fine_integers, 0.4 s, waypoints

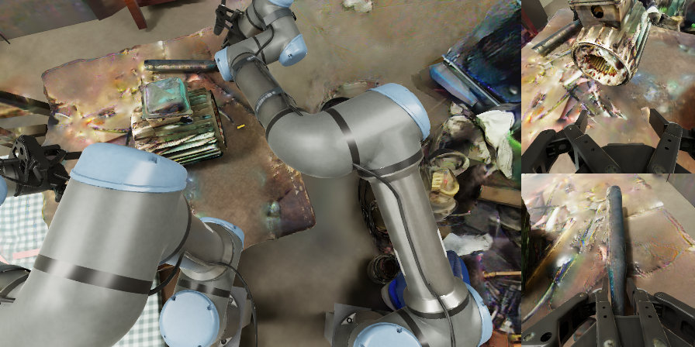R 710 303 39, -17 62 -77, 98 11 -13, 29. L 293 515 172, 46 -46 -77, -71 -71 0, 87. Camera 76 2 975, 31 12 -94, 15 -99 -8
70984,30347,3883,-17135,-18260,-4709,2877,29320,51522,17219,25208,-10413,9191,8719

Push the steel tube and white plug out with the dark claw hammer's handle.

70467,20111,7346,-16697,-17962,-2396,0,29322,51523,17217,25199,-10406,9190,8722
